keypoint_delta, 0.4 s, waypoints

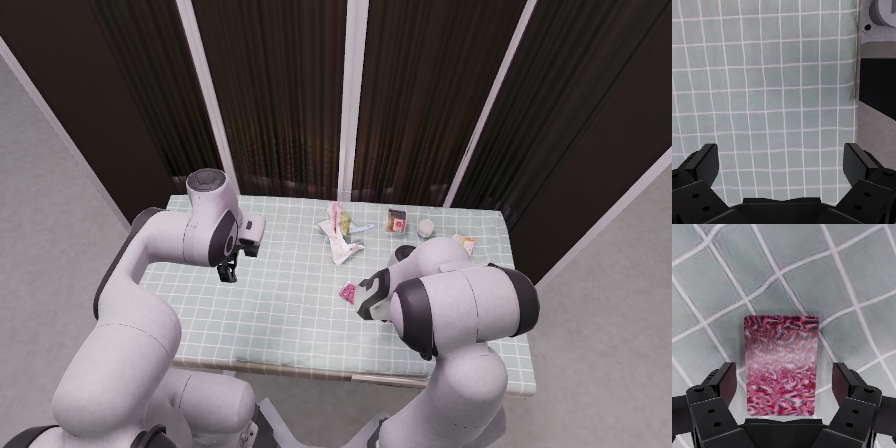R 201 1194 501, -1 100 0, -54 -1 -84, 66. L -221 912 498, 0 100 2, -13 2 -99, 85. Camera 1227, 2 83 56, 100 -3 0

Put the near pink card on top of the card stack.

R499521504498500495503500502
